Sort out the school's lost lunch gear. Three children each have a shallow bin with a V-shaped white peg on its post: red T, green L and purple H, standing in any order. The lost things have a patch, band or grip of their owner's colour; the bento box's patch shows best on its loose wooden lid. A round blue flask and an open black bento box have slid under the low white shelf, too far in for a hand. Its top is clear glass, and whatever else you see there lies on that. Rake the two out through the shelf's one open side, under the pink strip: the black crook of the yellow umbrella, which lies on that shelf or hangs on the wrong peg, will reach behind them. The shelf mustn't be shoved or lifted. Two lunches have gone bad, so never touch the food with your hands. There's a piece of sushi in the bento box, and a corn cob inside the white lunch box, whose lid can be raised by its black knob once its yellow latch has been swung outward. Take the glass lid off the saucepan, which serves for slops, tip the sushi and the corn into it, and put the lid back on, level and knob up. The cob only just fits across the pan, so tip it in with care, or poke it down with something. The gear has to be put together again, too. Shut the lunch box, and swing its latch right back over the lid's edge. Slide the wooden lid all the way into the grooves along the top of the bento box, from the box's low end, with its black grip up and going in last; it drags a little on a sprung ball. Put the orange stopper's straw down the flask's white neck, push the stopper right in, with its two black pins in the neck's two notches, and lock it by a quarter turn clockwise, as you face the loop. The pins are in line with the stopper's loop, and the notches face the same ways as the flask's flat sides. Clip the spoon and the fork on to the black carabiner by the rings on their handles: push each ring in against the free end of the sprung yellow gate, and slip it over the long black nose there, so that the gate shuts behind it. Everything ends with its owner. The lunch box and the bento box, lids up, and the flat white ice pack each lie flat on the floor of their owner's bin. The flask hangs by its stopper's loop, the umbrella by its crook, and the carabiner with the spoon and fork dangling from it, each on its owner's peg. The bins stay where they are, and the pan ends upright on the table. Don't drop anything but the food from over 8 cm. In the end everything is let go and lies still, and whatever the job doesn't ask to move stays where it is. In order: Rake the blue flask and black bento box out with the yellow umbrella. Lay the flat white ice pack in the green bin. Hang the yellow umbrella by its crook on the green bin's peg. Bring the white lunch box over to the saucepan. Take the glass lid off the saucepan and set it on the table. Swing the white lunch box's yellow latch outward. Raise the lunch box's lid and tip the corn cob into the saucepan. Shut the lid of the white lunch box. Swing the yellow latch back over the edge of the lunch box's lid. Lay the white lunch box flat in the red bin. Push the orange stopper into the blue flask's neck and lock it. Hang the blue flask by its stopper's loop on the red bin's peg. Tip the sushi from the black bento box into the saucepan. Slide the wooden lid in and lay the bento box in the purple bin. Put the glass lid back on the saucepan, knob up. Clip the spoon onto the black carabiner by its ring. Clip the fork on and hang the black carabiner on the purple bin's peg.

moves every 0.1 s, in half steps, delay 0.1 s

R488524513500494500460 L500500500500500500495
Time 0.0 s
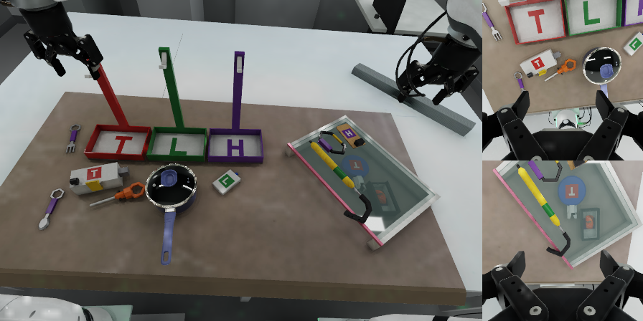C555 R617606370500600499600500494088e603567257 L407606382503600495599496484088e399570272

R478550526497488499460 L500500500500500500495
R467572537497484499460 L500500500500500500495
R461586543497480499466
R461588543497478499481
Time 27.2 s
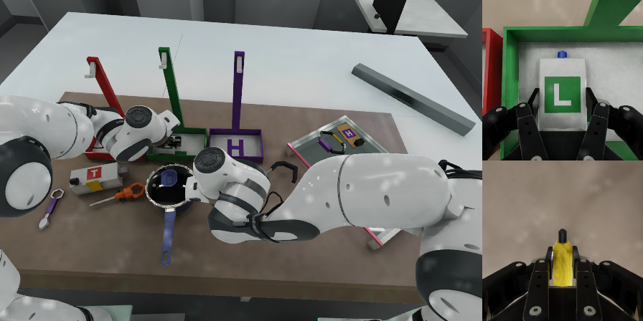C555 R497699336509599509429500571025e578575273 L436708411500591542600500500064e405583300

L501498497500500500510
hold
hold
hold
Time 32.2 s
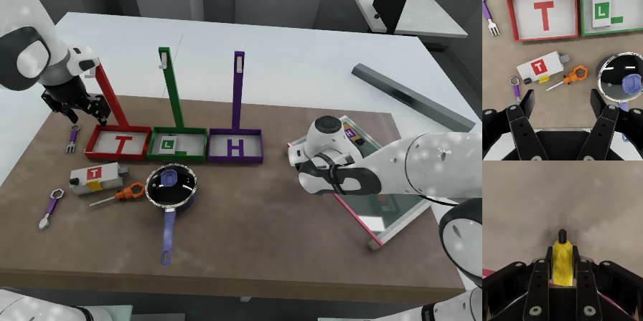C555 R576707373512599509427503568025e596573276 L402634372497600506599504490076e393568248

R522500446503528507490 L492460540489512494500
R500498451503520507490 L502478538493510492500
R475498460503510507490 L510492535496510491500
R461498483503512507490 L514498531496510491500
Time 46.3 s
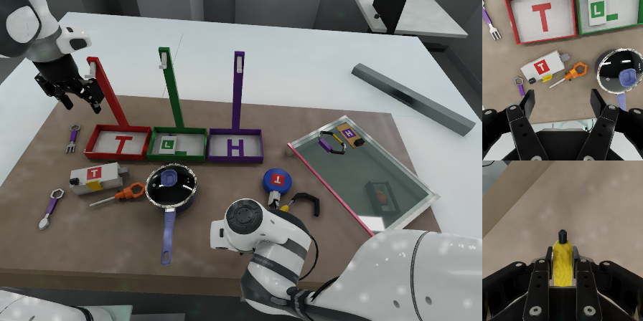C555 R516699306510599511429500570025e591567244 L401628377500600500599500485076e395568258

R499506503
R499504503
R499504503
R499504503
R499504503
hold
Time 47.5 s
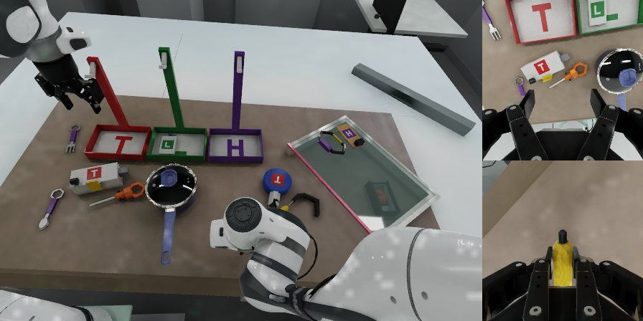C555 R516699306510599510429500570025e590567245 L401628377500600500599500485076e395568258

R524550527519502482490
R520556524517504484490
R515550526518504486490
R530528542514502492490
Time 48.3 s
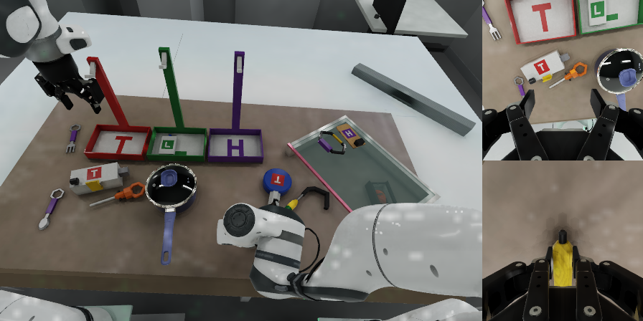C555 R526709316522596517431503572025e586568255 L401628377500600500599500485076e395568258

R587484556506496504490
R592482553508496503490
R594484551509496501490
R580484539509496501490
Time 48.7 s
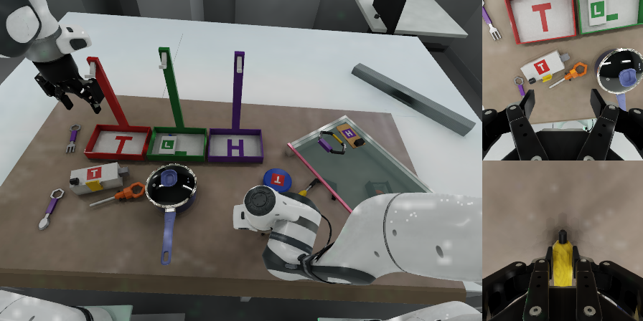C555 R536709326520597516431503572025e588568255 L401628377500600500599500485076e395568258

R579486537509496501490
R581486541509494501490
R572486536511494500490
R581488536510494498490
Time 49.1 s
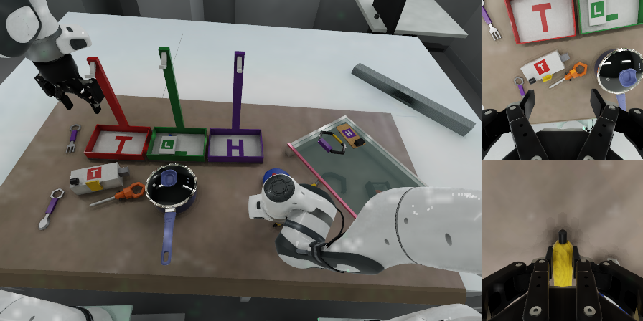C555 R547709333520597515431503572025e591568255 L401628377500600500599500485076e395568258

R585488535510494498490
R572486523508494499490
R577486525508494499490
R581484524508494499490
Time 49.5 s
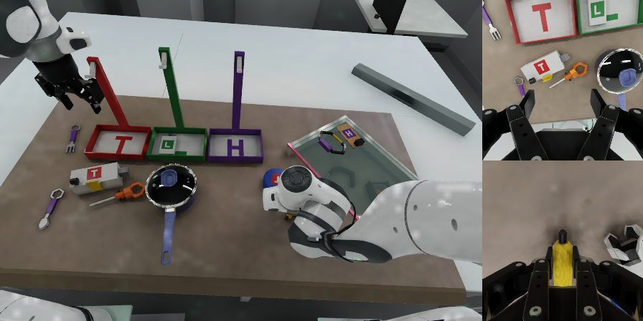C555 R557709339520597515430503572025e593568256 L401628377500600500599500485076e395568258

R567484516510494498490
R573486520510496498490
R578486523510494498490
R565486517508494499490
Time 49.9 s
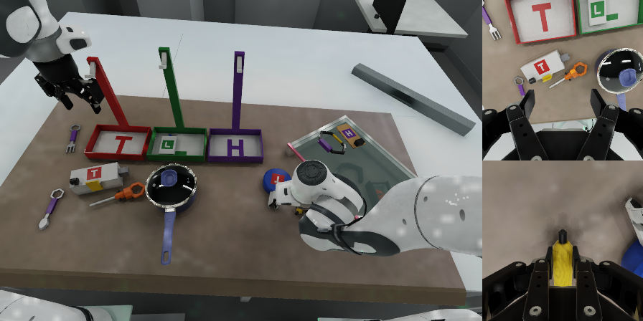C555 R567709344520597516430502572025e594567257 L401628377500600500599500485076e395568258

R571486521508494499490
R574486524508494499490
R561488519508494499490
R560490510506496500490
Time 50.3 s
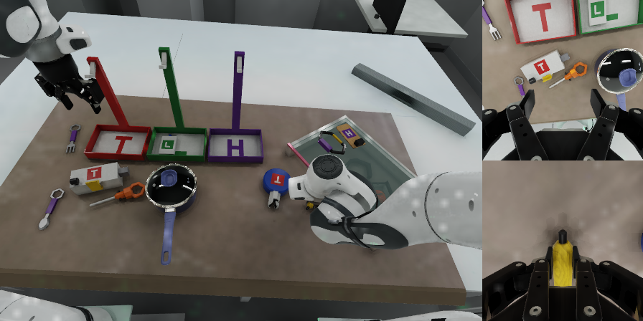C555 R578708349520597517430502571025e596567257 L401628377500600500599500485076e395568258

R555492502506496500490
R554492474506498500490
R558492451506500500490
R559490438506502500490
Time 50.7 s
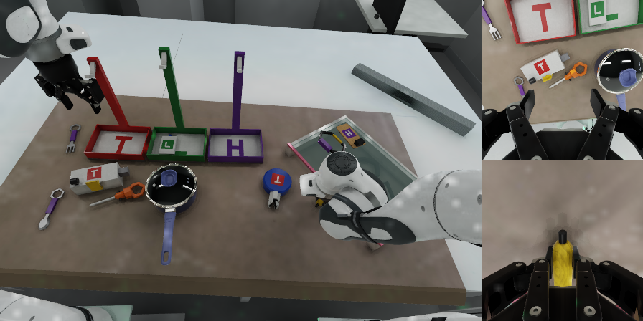C555 R586709350520597516431502572025e598567257 L401628377500600500599500485076e395568258

R560484435508502499490
R549482435508506499490
R538482439510510498490
R511482448510510498490
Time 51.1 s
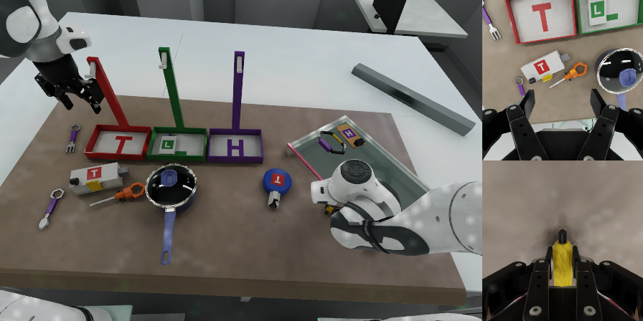C555 R594709344520597515433502574025e599567252 L401628377500600500599500485076e395568258

R491482456510508498490
R471484460508504499490
R458486459507498497490
R455486458506498498490
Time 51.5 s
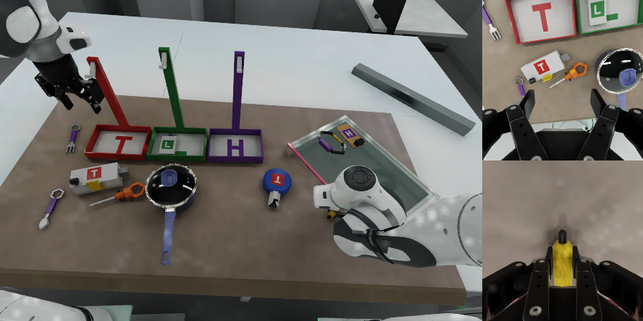C555 R594709339520597516435501576025e599566248 L401628377500600500599500485076e395568258

R459486456506500498490
R461486473506508498490
R459484488506516498490
R457486496506520500490
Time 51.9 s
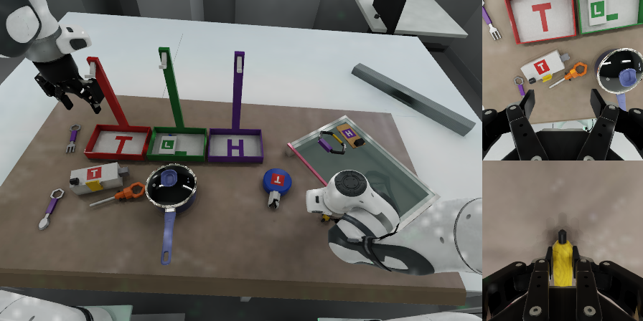C555 R588709337521596516435502576025e599566246 L401628377500600500599500485076e395568258

R453486501506522500490
R447488506504522500490
R438494507502524499490
R428498514500528500490
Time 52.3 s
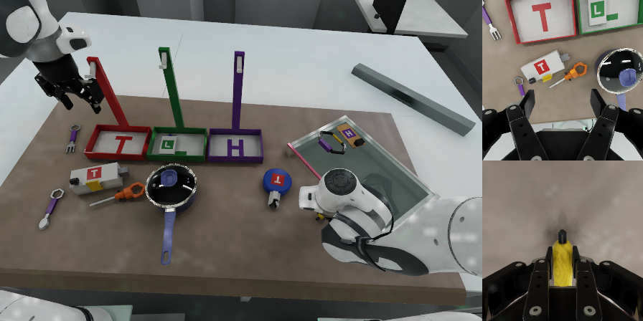C555 R583707337523596516442500582025e597566246 L401628377500600500599500485076e395568258

R419502517500532500490
R418506520501532502490
R418508520501532502490
R417508503498524501490
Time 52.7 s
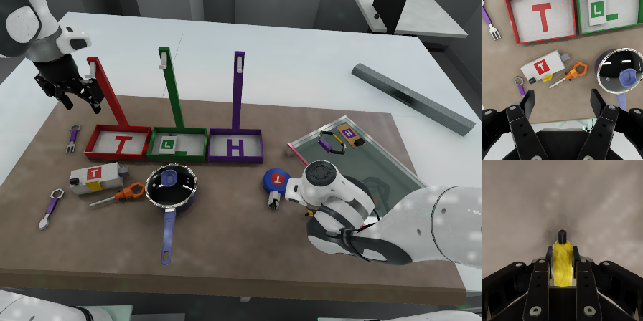C555 R574706340525596513454500589025e595567251 L401628377500600500599500485076e395568258

R412506486498518501490
R408504464498508501490
R406502447501502502490
R427498452
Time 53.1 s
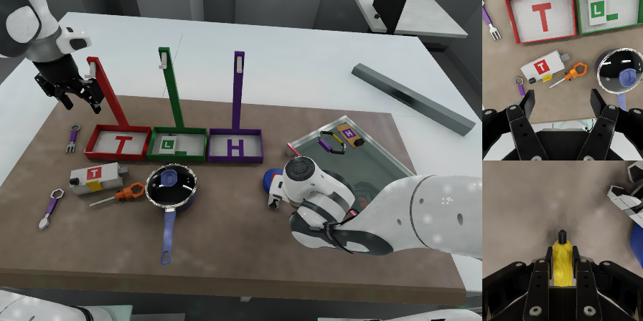C555 R563707340526596511460501591025e593568256 L401628377500600500599500485076e395568258

R429496453
R430496455
R423494453
R413496451
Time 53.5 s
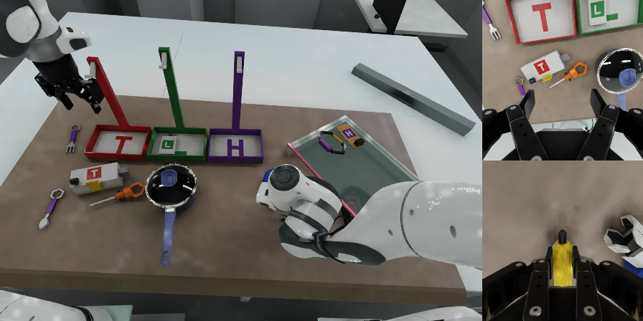C555 R553708334525596511458500591025e591568255 L401628377500600500599500485076e395568258

R411498450
R409500450
R409502450
R410502452
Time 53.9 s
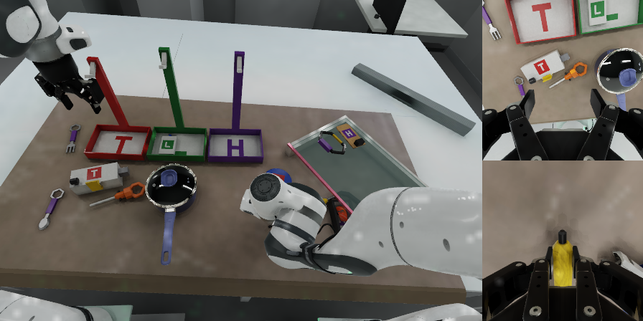C555 R541707328525596512458500591025e589568255 L401628377500600500599500485076e395568258

R410502452
R410502452
R433502462
R440502464
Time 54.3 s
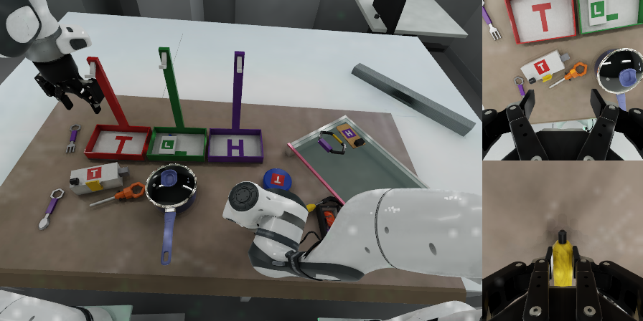C555 R529707322525596512458500591025e586569258 L401628377500600500599500485076e395568258

R446502468
R448502467
R457500472
R462500474
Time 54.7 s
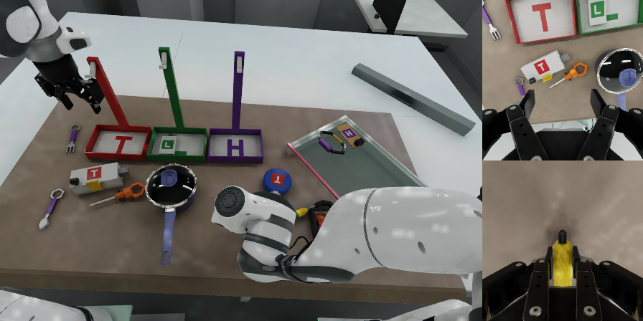C555 R522707319525596511458500591025e584570260 L401628377500600500599500485076e395568258

R467500477
R470500478
R470500478
R473500481
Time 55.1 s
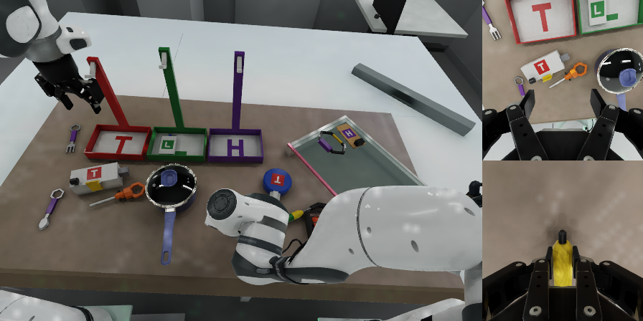C555 R518707317525596511458501591025e582570262 L401628377500600500599500485076e395568258

R475500480
R475500482
R478500483
R481500484
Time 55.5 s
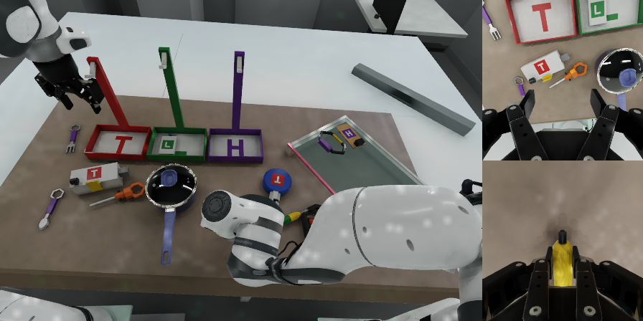C555 R515707315525596510458501591025e581571262 L401628377500600500599500485076e395568258

R486500486
R488500487
R491500488
R492498490
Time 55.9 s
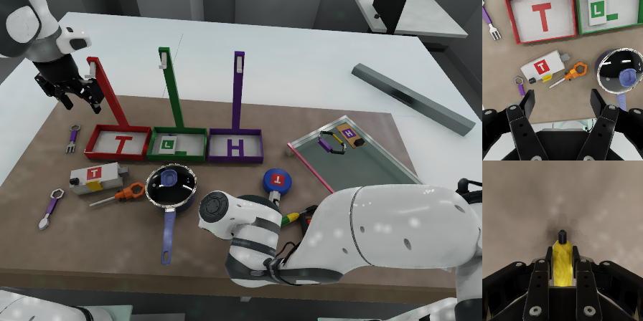C555 R514707315525596510459501591025e581571263 L401628377500600500599500485076e395568258

R492498490
R492498490
R494500490
R497500493
hold
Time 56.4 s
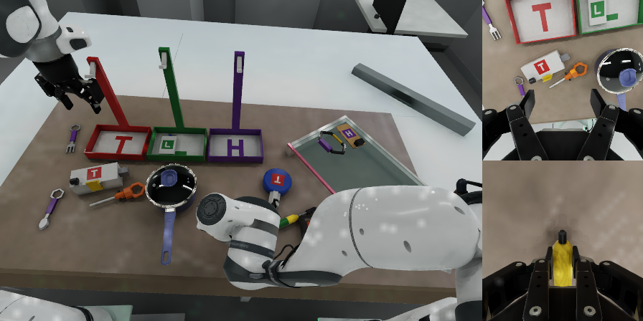C555 R513707313525596510460500592025e581571263 L401628377500600500599500485076e395568258

R501500504
R502500506
R502500506
R502500506
R502500506
R502500506
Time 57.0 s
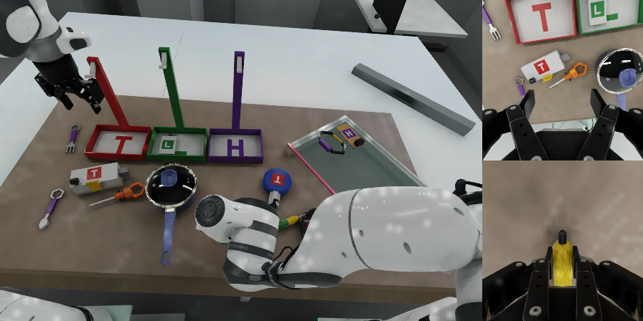C555 R513707313525596511461500592025e581571263 L401628377500600500599500485076e395568258

R502500506
R501500504
R501500504
hold
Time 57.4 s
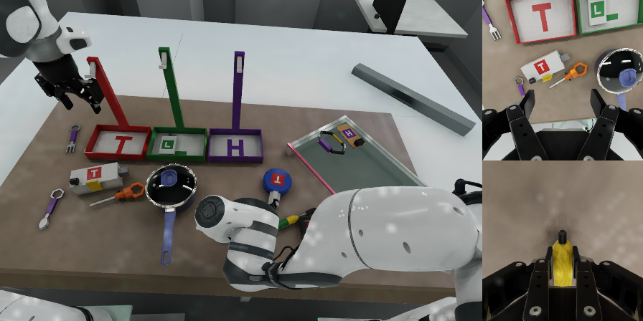C555 R513707313525596511460500592025e581571263 L401628377500600500599500485076e395568258

hold
hold
hold
hold
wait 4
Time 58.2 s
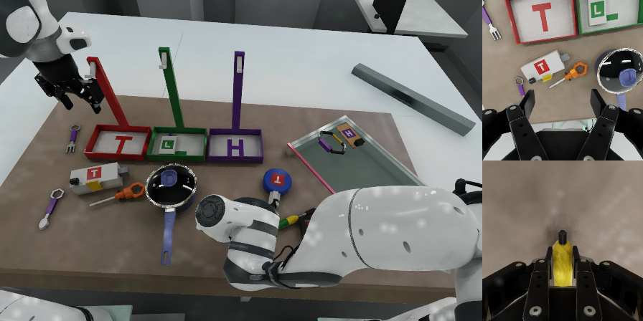C555 R513707313525596511460500592025e581571263 L401628377500600500599500485076e395568258

R502498506 L530498499497496499484
R504498509 L559496498494492500484
R506496515 L587496497491486499485
R505478513 L605496499491484499500
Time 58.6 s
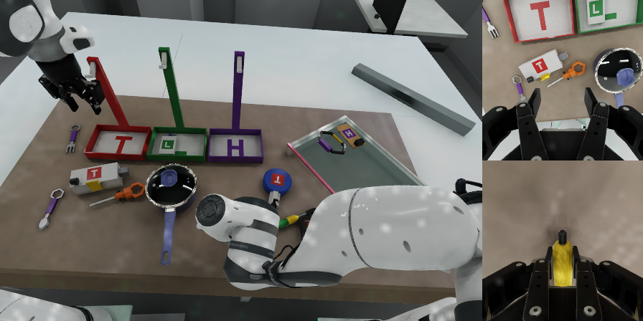C555 R513707314525596511461500592025e581571263 L404628376500600499599500486061e395568258

R504460509 L610496501490484497500
R502442506 L608496502490484497500
R504426499 L606496501490484496500
R506414493 L606494501490484496500
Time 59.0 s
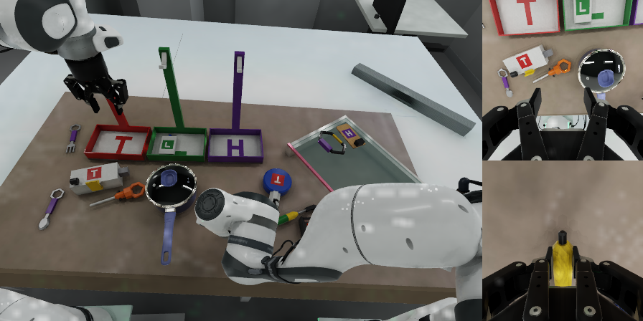C555 R513704317526596512460499592025e581571262 L419627376499600494600501493060e398568263

R507408486 L606494501490482496500
R505414485498496501490 L606494501488482496500
R502422484500494500490 L608494500488482496500
R500432483500492500490 L608494500488484496500
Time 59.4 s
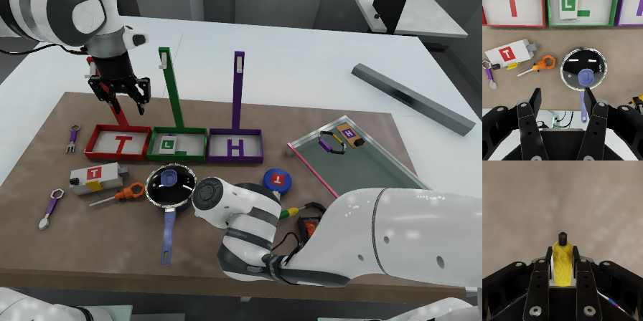C555 R513693319527595513459499591025e584569257 L434626375499599489600501501060e401569268

R494448485504484499490 L608494502490484496500
R490458487506478498490 L608494500490484496500
R489466489507474495490 L600494501490484497500
R487468501514468492490 L593492501490484497500
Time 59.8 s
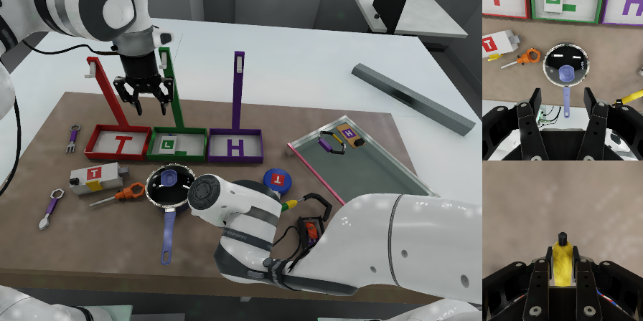C555 R512687320527595517453497588025e585568254 L449626374500599485600501507060e405571275

R487468510518460491490 L591492502490484496500
R483468516522456489490 L576492502491488495500
R479468517522452489490 L559494502491490495500
R477468518522452489490 L538496502494492496500
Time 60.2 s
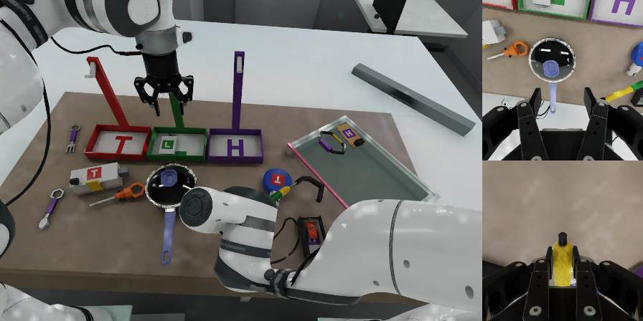C555 R509685323528591530438493578025e585568253 L460625374501598482599501513060e409573281

R476470516522452489490 L522496502496494495500
R478472515523450488490 L515494500496496495500
R478474515523450488490 L512494497498496494500
R481476512522450489490 L511494496499496496500
